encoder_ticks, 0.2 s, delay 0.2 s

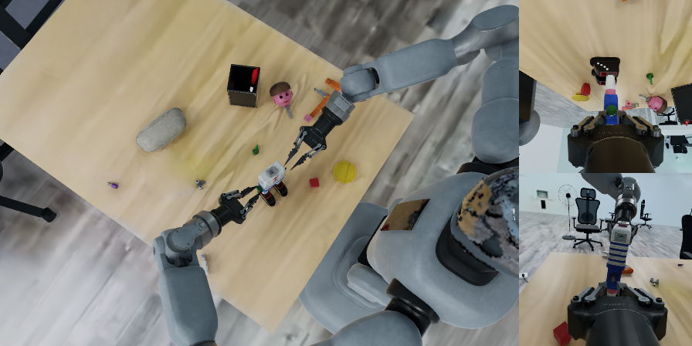R joints -24 27 -50 103 43 13 -33, 367 -36 129, 14 93 -33, 99 -11 9, 19. L joints -5 -32 72 -86 128 13 -59, 400 74 133, -21 -83 -52, 97 -24 0, 19. Camera 251 250 1356, 14 -18 -97, -82 -57 -1
1778,2353,1482,3226,2534,2192,1668,19,1993,1681,2865,1066,3504,2191,1373,19

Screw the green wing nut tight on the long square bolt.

1865,2424,1501,3147,2420,2179,1525,19,1993,1681,2865,1067,3503,2191,1373,0
